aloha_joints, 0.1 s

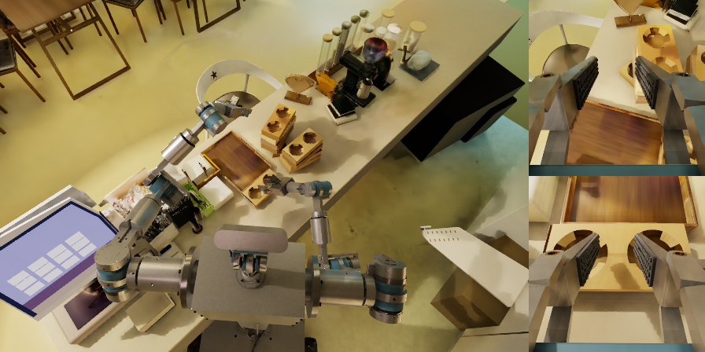R joints 123 -100 -98 -79 21 80 -36, 532 -4 72, 42 50 -75, 76 -65 -1, 39. L joints -150 -94 133 -71 -23 75 -22, 766 100 330, 64 -31 -70, -43 -90 0, 41. Camera -162 -34 1406, 48 2 -87, 7 -100 2
[-2.624, -1.646, 2.328, -1.246, -0.403, 1.318, -0.382, 0.44, 2.138, -1.743, -1.703, -1.385, 0.369, 1.400, -0.635, 0.41]

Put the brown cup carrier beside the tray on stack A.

[-2.624, -1.646, 2.328, -1.246, -0.403, 1.318, -0.382, 0.45, 2.138, -1.743, -1.703, -1.385, 0.369, 1.400, -0.635, 0.44]
